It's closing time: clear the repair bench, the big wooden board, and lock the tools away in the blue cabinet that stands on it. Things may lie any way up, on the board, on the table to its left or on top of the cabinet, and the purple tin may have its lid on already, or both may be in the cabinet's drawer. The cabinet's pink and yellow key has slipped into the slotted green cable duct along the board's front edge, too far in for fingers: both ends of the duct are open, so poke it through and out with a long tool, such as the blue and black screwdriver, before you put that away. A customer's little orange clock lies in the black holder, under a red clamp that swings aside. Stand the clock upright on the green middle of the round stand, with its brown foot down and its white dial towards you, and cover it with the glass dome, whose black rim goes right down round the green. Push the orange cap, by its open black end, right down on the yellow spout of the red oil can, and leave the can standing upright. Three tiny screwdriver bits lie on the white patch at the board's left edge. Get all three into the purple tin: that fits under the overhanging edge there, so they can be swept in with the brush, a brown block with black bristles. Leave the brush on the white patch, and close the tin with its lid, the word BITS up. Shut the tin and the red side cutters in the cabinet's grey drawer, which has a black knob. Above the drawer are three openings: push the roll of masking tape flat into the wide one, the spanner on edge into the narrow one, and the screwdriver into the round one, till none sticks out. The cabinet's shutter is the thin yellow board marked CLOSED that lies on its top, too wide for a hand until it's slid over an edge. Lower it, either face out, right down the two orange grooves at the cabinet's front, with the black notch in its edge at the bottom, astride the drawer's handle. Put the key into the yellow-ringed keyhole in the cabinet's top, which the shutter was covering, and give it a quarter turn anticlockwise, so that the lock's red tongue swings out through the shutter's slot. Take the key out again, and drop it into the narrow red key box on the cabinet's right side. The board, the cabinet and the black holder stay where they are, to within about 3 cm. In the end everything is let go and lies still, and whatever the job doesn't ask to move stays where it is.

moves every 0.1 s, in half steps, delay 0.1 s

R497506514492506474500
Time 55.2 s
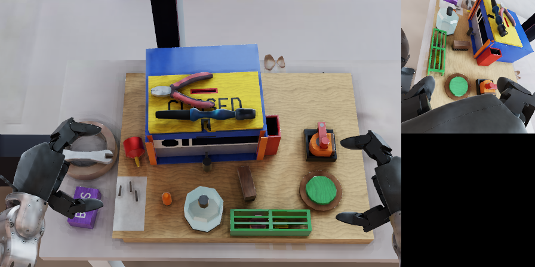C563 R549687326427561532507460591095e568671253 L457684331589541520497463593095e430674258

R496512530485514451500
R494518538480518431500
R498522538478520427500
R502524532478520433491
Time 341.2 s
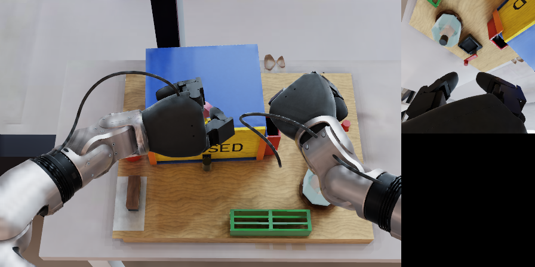C563 R537672343540587528433507574028e562629286 L497671347528572563594491469025e441641295

L493520520514504503490
L493494516510498499490
L495480512506496496490
L497480512506496496490
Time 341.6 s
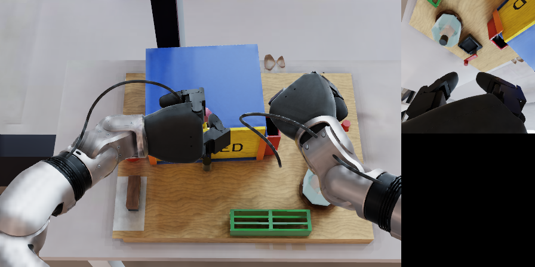C563 R537672343540587528433507574028e562629286 L496677348529569566593497462025e444645296

L497480512504496496490
L497480512504496496490
L499482510504496496490
L500486506
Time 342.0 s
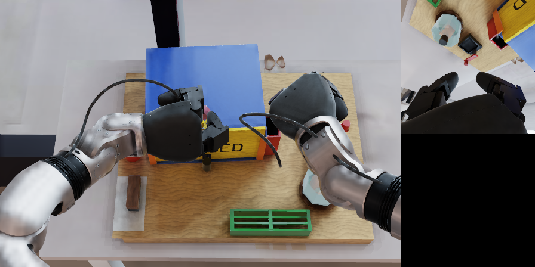C563 R537672343540587528433507574028e562629286 L496676349528568568593498463025e444644296

L500490504
L500494502
hold
hold
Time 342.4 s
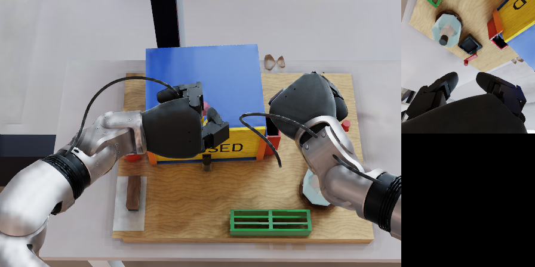C563 R537672343540587528433507574028e562629286 L496675350529567569593497464025e444644296

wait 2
L506502500500486500490
L512504499500470500490
L512502497500474498490
L512504497500472498490
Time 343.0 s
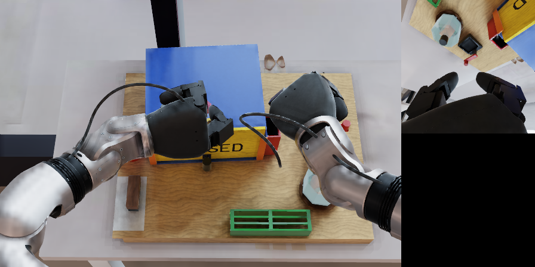C563 R537672343540587528433507574028e562629286 L497675350521567572596497474025e444645296

L512506499500466498490
L512506499500474498490
L516504497500474498490
L516506499500468500490
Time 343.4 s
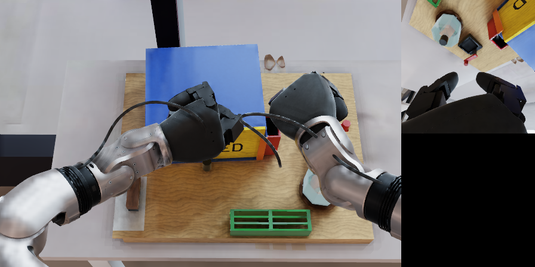C563 R537672343540587528433507574028e562629286 L498675351508567574600497492025e444646296

L516506495500474500490
L510502497502488500490
L504500498
L506502496
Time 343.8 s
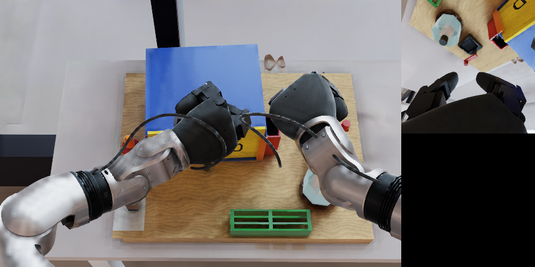C563 R537672343540587528433507574028e562629286 L500676351498567574600496506025e446648297

L506502496
L506508496
L504514498
L502512500
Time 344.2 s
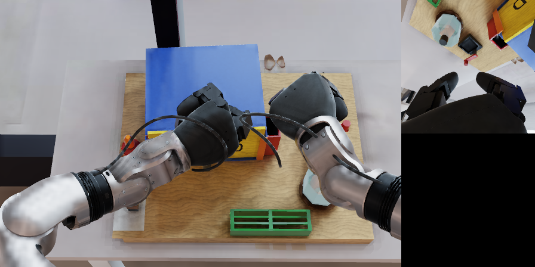C563 R537672343540587528433507574028e562629286 L500676350499567574600496505025e446648297

L500512500
L500514500
L500514500
L500516500
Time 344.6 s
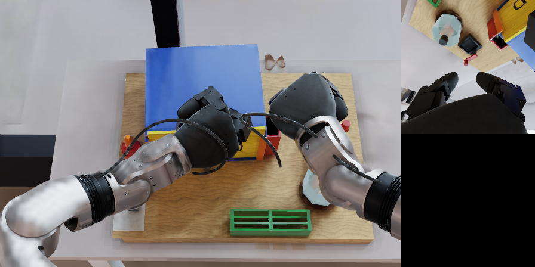C563 R537672343540587528433507574028e562629286 L500678350499567574600496505025e446650297

L500518500
L502514498
L500514500
L500518498
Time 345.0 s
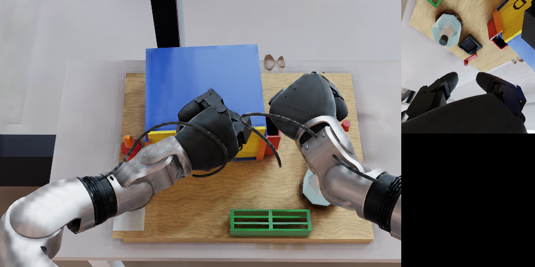C563 R537672343540587528433507574028e562629286 L500680350499567574600496505025e447651297

L498516500
L500510498
L500508498
L500508498
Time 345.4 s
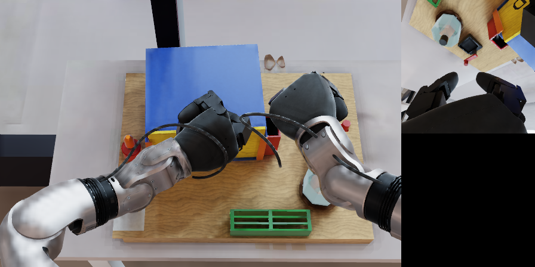C563 R537672343540587528433507574028e562629286 L500681350499566575600495505025e447652297

L500508498
L500508498
L500508498
L500506498
L500506498
L500504498500488500490
L500500498500478500490
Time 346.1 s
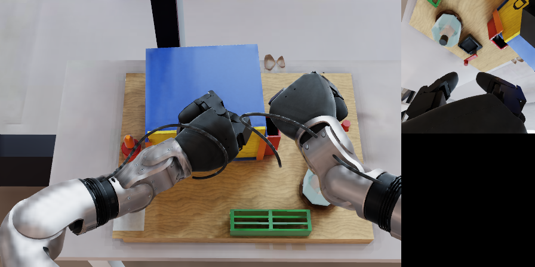C563 R537672343540587528433507574028e562629286 L501681351499566575600495506025e448652297

L500498498500470498490
L500500498500470498490
L500498498500470498490
L500498500500470500490
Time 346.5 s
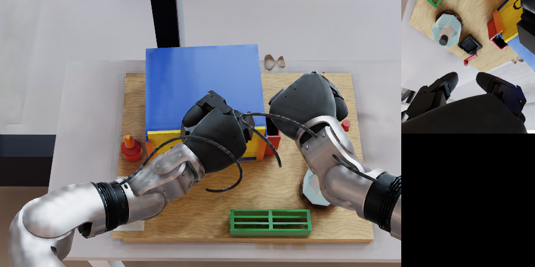C563 R537672343540587528433507574028e562629286 L501681351486566574597495522025e450654297

L500500500500468500490
L500498500500468500490
L498498500500468500490
L498498500500470500490
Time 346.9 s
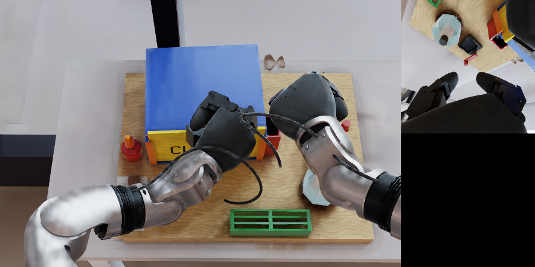C563 R537672343540587528433507574028e562629286 L501681351472566570591495541025e455655298

L498498500502470500490
L500498500502470500490
L500498502502468500490
L498498502500468500490
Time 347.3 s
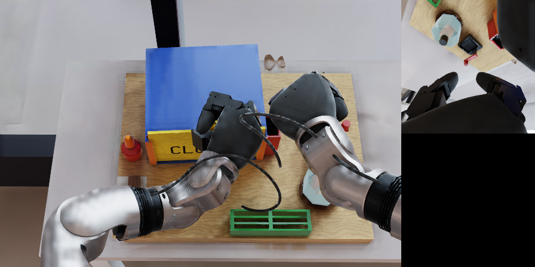C563 R537672343540587528433507574028e562629286 L501681351460566564582495557025e460657298

L498498502500480500490
L498498502500492500490
L498498500500498500517
L500498500500498500517
